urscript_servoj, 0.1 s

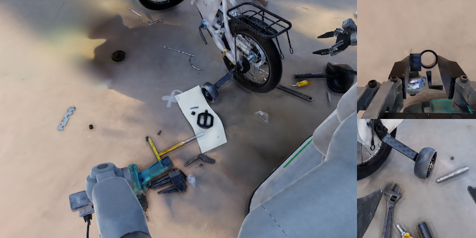R joints -115 52 58 95 30 0 -38, 288 -451 218, 73 31 -61, 38 -92 -2, 101. L joints 28 -17 49 -74 -152 0 -42, 332 616 104, 8 27 -96, 95 -32 -1, 34. Camera 109 472 956, 35 -29 -89, -65 -76 0
servoj([-2.0027, 0.8998, 1.0147, 1.6518, 0.5310, -0.0057, -0.6719]) # right
rq_move(0) # right
servoj([0.4956, -0.2962, 0.8474, -1.2930, -2.6540, -0.0058, -0.7339]) # left
rq_move(170) # left

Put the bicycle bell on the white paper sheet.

servoj([0.4571, -0.2742, 0.8281, -1.4294, -2.6548, -0.0800, -0.8319]) # left
rq_move(255) # left
